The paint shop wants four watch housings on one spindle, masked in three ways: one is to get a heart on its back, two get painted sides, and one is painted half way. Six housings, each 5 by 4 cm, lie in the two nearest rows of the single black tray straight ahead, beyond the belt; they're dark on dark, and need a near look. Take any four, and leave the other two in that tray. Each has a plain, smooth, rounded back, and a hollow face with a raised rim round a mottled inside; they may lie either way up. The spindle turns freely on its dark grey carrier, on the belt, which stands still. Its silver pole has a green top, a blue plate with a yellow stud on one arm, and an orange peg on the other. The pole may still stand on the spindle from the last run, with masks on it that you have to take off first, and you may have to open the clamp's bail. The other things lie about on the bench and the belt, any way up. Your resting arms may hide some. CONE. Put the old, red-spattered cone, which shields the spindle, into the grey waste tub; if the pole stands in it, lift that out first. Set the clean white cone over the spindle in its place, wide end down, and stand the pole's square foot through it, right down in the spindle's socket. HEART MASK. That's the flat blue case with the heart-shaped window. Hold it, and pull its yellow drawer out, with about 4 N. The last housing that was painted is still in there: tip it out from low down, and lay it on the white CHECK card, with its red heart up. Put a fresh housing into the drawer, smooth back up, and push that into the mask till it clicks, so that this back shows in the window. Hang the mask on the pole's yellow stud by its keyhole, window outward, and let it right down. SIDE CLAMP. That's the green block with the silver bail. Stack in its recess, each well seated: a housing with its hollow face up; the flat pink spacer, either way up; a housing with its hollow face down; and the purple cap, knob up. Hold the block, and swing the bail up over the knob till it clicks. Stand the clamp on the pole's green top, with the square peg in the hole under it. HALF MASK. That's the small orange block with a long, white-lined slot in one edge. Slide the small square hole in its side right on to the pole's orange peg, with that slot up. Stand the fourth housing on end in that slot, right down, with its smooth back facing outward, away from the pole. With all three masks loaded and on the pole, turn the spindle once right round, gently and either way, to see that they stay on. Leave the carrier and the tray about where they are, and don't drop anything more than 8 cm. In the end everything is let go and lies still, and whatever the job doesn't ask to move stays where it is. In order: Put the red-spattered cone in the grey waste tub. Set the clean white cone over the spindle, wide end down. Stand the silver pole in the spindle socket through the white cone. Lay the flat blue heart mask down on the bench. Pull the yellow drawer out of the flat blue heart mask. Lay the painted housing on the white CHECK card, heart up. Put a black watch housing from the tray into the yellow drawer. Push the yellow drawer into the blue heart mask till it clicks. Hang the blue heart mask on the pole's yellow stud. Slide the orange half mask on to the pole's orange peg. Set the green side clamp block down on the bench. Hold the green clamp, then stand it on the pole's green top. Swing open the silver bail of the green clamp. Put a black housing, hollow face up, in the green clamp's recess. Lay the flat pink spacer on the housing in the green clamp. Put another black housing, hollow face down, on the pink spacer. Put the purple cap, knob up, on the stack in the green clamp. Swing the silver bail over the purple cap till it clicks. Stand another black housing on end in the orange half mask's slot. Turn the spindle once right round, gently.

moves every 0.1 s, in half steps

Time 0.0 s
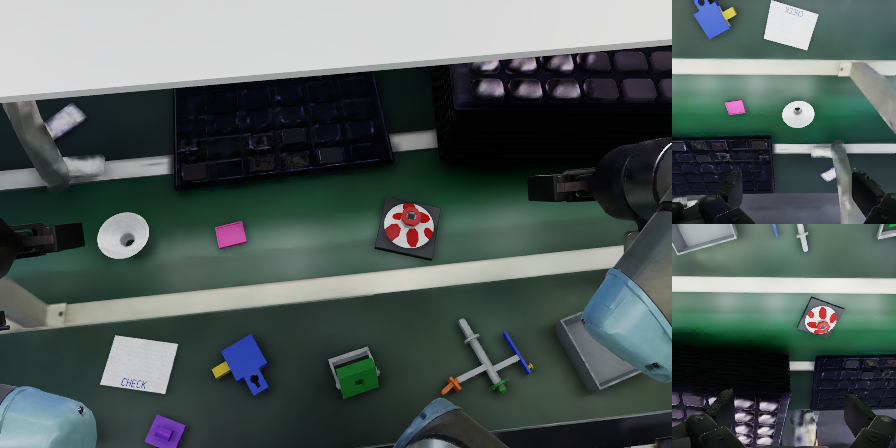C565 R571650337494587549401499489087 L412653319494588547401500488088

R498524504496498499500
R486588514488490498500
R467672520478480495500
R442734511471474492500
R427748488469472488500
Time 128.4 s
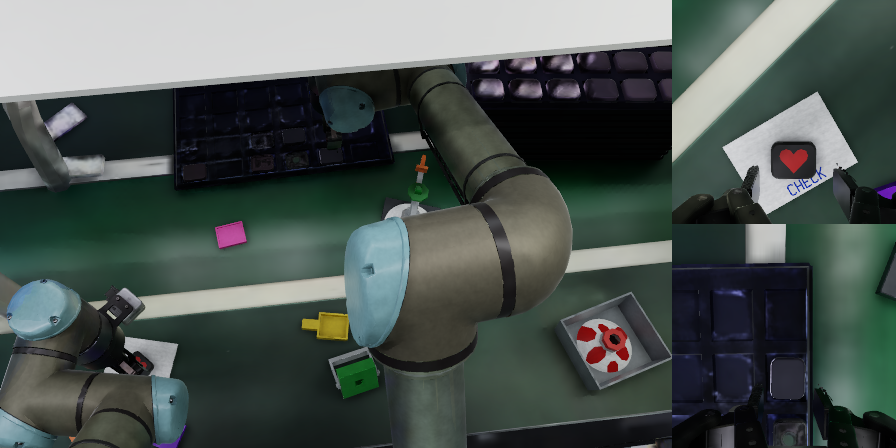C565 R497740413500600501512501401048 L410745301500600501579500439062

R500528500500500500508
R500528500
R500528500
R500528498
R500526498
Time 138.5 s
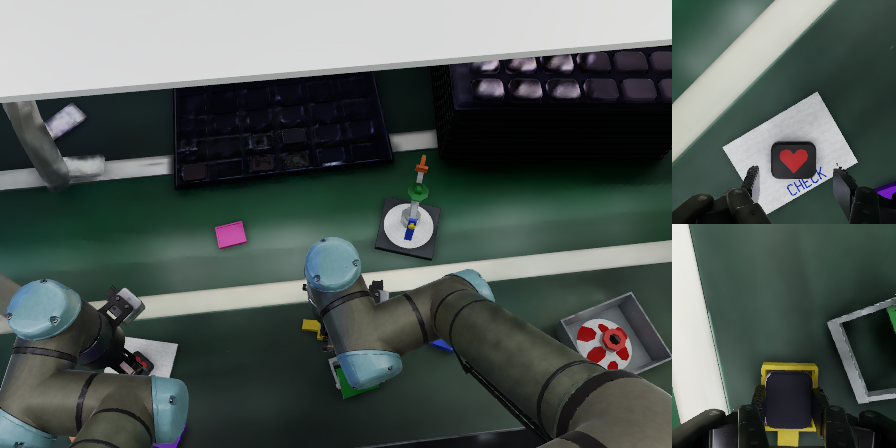C565 R499754320500600500492500400039 L410745301500600501579500439063

R500498500500500500511
R500498500500500500511
hold
R500454500
R500410500
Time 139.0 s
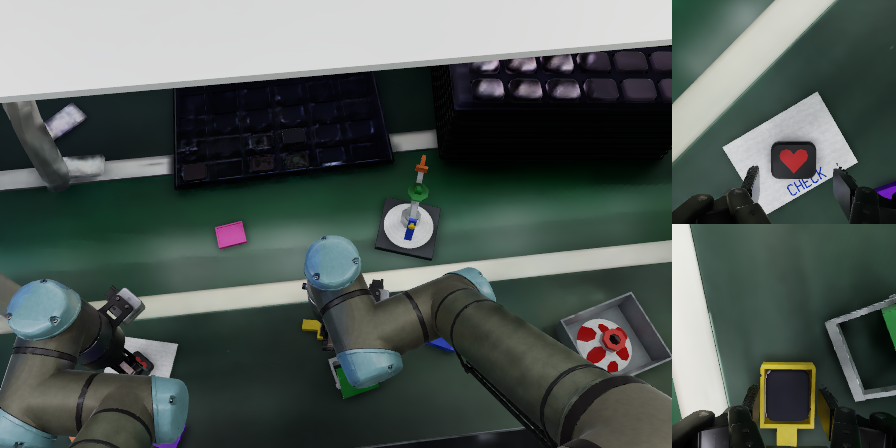C565 R499750320500600500492500400050 L410745301500600501579500439063

R500420502
R500468500
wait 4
R510500501
R535498509498502504500
R571498515497508508500
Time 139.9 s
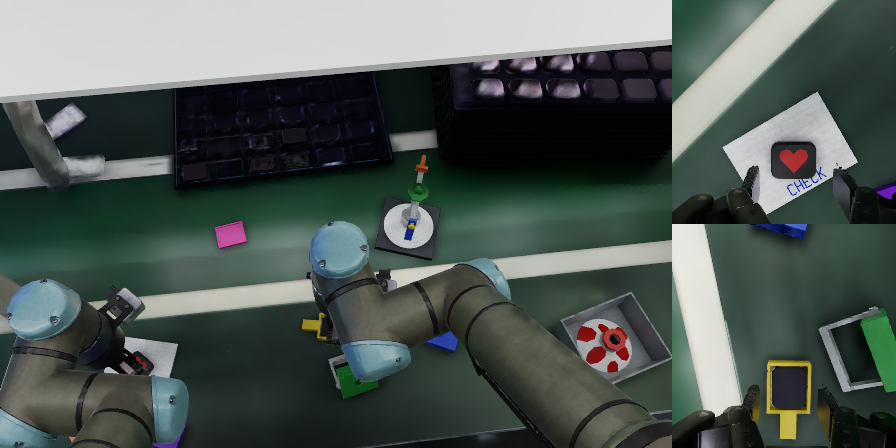C565 R502743321499600500491500400050 L410745301500600501579500439063

R605498516496512512500
R626500510496514514500
R637502504498516518500
R638504496502518518500
R629506488506520519500
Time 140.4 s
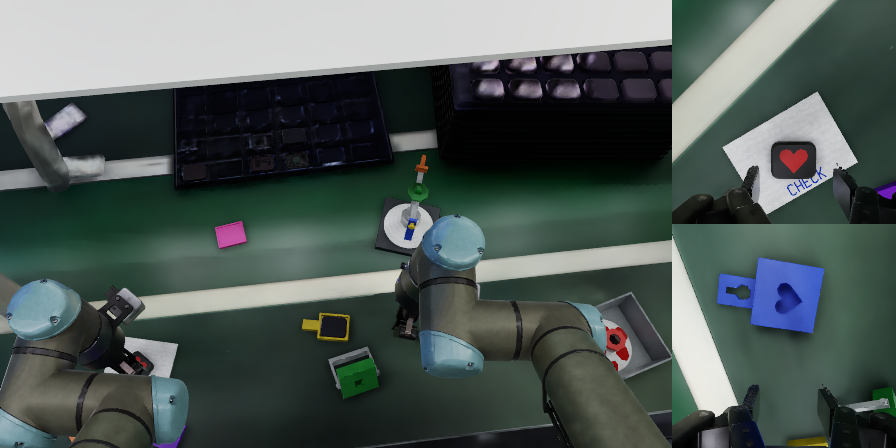C565 R531744322487599499480496402050 L410745301500600501579500439063

R615508483508518517500
R597512480508518515500
R579512480508514513500
R556510485509512509500
R534504490505508507500
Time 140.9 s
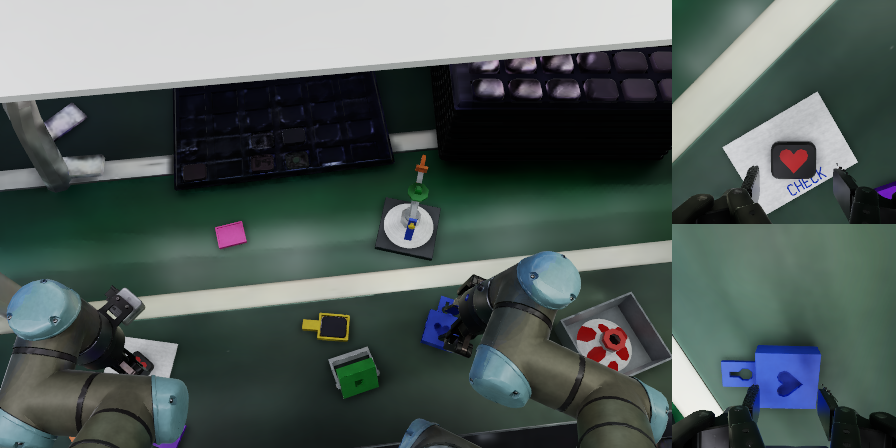C565 R550746318476597508468500405050 L410745301500600501579500439063

R515502496
R504500499
hold
hold
hold
R502508500500500498528
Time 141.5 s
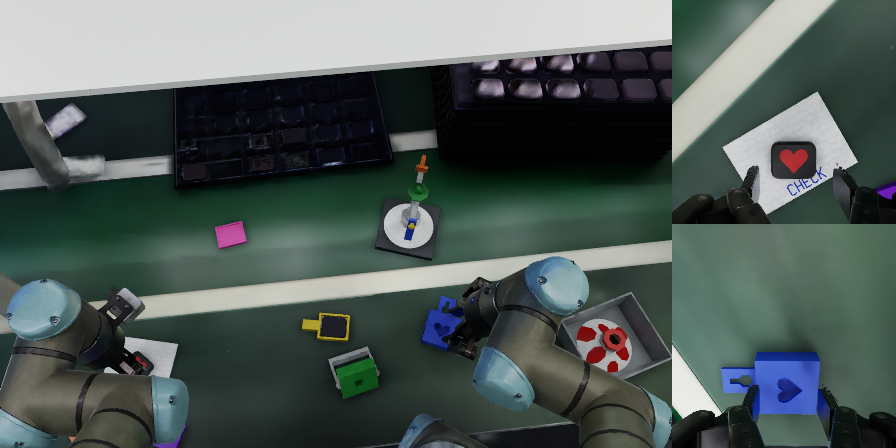C565 R551746318476597508467500406050 L410745301500600501579500439063

R504514501500500498528
R504520499500498500528
R502518498500498500516
R500518498
R500514500
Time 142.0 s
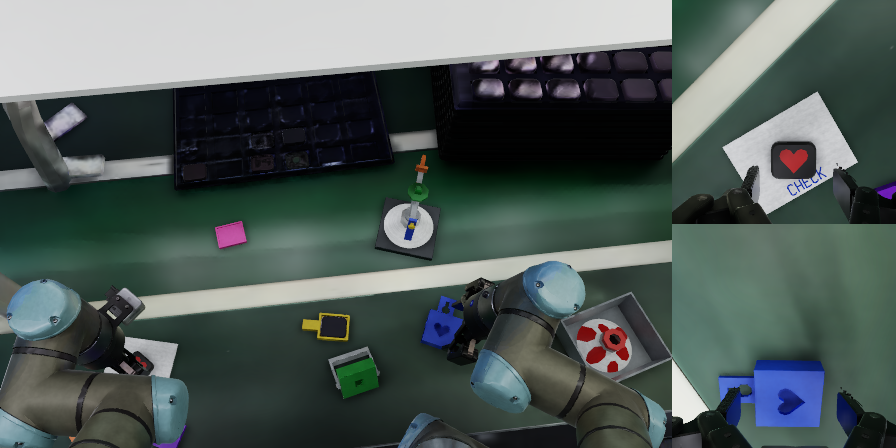C565 R552750318476597508468500405078 L410745301500600501579500439063

R498514500
R498512500
R496512499
R498510500
R498508500
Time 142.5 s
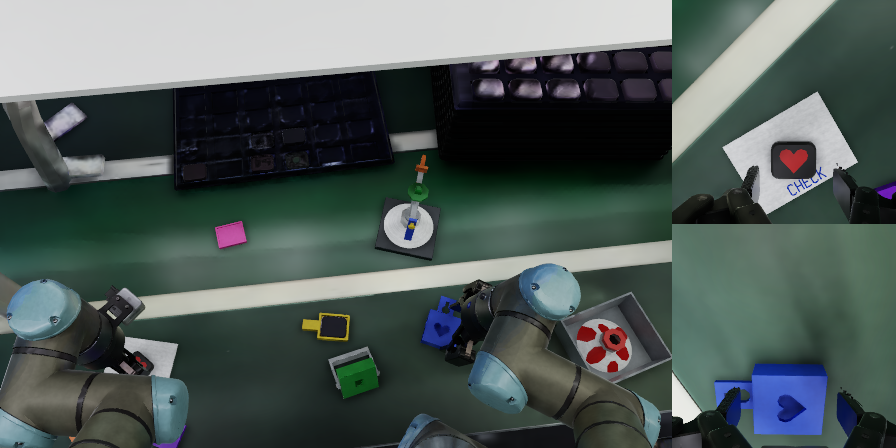C565 R551753318476597508468500405078 L410745301500600501579500439063

R498508500
R498506500
R498508500
R498506500
R498506500
